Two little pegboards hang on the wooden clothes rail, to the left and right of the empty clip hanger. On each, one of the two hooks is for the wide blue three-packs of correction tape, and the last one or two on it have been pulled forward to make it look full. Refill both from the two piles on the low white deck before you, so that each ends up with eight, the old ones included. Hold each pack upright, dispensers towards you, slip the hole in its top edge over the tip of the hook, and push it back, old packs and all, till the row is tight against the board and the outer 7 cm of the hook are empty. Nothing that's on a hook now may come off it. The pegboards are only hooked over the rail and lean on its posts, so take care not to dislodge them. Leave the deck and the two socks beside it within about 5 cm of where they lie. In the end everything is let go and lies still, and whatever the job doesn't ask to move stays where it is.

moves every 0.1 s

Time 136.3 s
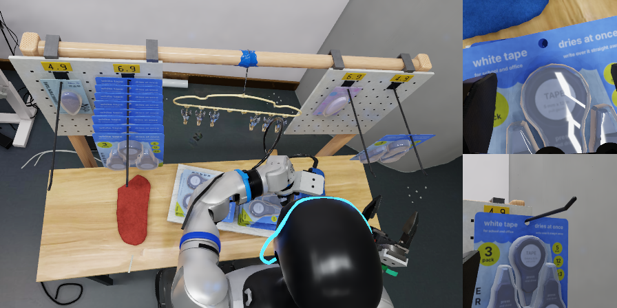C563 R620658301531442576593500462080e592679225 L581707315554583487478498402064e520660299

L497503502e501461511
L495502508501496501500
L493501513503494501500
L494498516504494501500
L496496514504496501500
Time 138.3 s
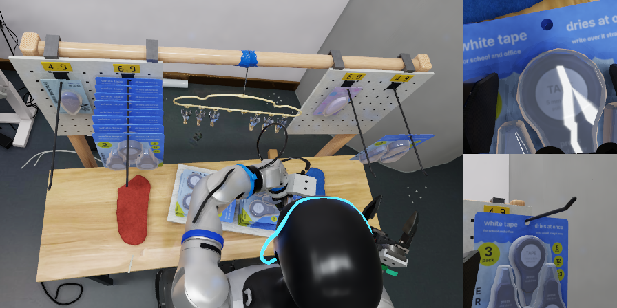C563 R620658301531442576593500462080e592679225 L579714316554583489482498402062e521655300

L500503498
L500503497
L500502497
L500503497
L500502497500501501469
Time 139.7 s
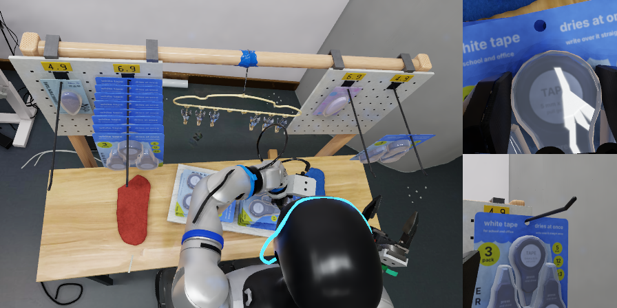C563 R620658301531442576593500462080e592679225 L579715316553584489482498402047e521655300

L500491502500496500490
L501487503500493500490
L502488505500486499490
L502490506500481499490
L501493506499479498490
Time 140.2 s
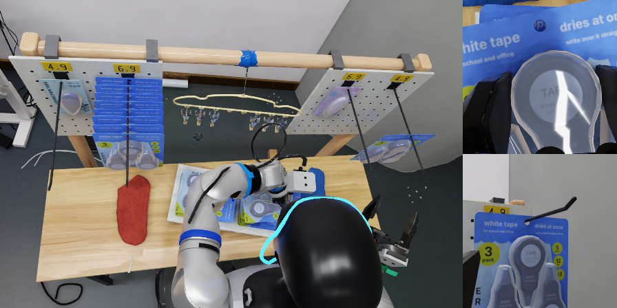C563 R620658301531442576593500462080e592679225 L577712319553585500500500400047e519655300

L500495506499478498490
L499495506499478498490
L499495506499478499490
L498495507499478499490
L499495506500478499490
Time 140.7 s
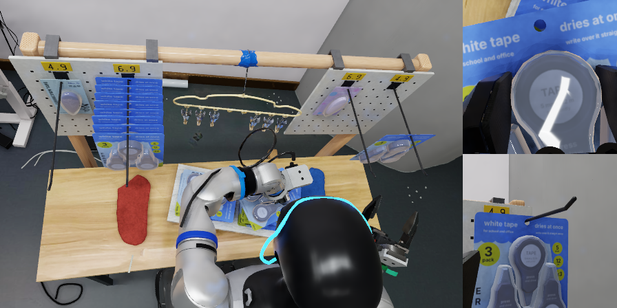C563 R620658301531442576593500462080e592679225 L575712322550585516531500405047e516658300

L499495505500479498490
L499494505500479498490
L500493504499479497490
L499494504499479498490
L498494503500479498490
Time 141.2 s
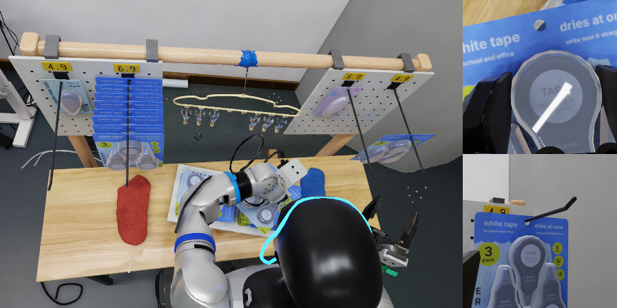C563 R620658301531442576593500462080e592679225 L571712326539585534564501423047e515664297

L497494503500479498490
L498493503500479497490
L499493503500479497490
L499493503500479497490
L498494502500478497490e508517488
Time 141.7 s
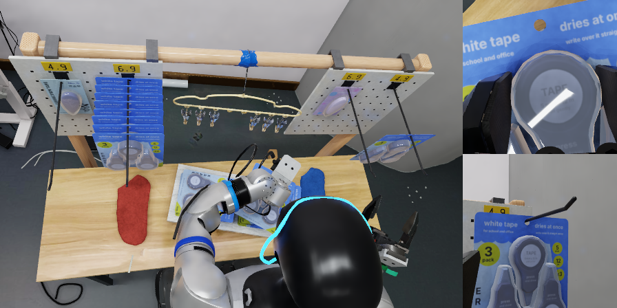C563 R620658301531442576593500462080e592679225 L567712328527585545584502446047e516669294

L496494502500478497490e509518486
L496493503501478497490
L493492507503478498490
L495495504503478498490
L496497502502480498490
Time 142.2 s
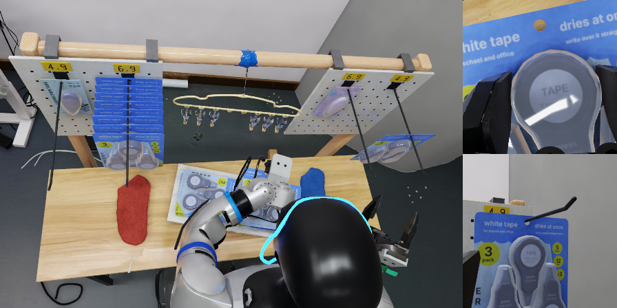C563 R620658301531442576593500462080e592679225 L563713328511585551598501478047e519676289

L497498501502482498490
L497499501502486499490
L498499500502487499490
L498499500502488499490
L501501499501492499490
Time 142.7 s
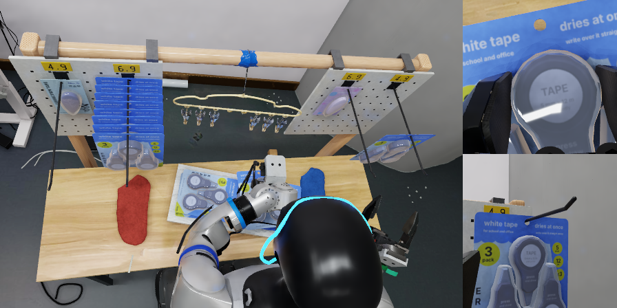C563 R620658301531442576593500462080e592679225 L560714329497585553600501504047e521678286

L504502499501497499490
L505501499
L505499499
L505499498
L505499498
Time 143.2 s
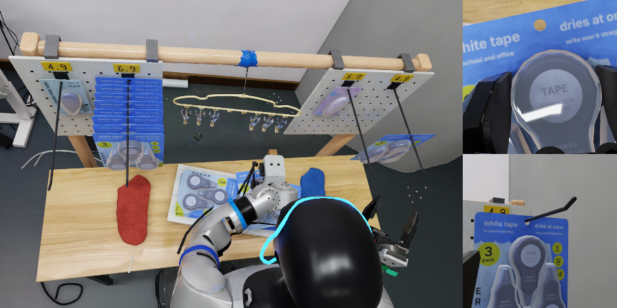C563 R620658301531442576593500462080e592679225 L560714329496585553600501506047e522678286

L504499498
L504498498
L504498498
L503499498
L503499498
L502499499
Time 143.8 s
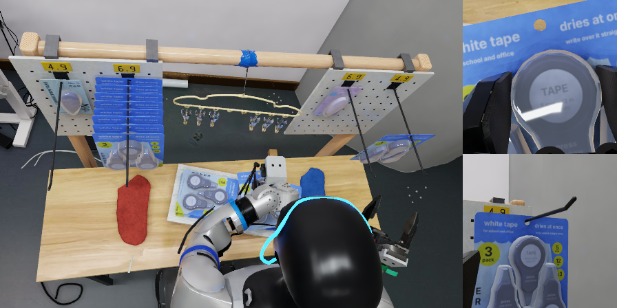C563 R620658301531442576593500462080e592679225 L561714328497584554600501505047e522678286

hold
hold
hold
R500505504496499501484 L500500500500500500518
R499510509493497502484 L500500500500500500518
R497517515486494504491 L500498500500501500514
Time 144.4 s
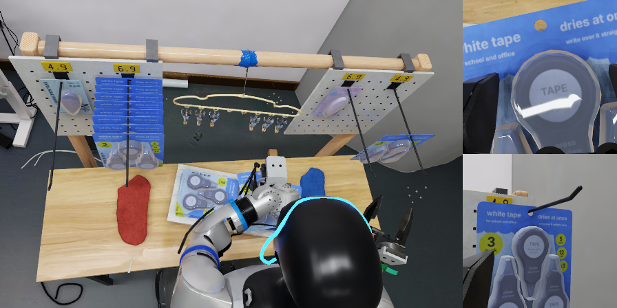C563 R619660302530447579593499464065e593678225 L561714328497584554600501505062e522678286

R496522519482492506500 L500496500500502500500
R494525521480492507500 L500489500500507500500
R493527521480493507500 L500482501500511500500
R491528521479493506500 L497482510501510498500
R489529520478493505500 L495487519503508496500
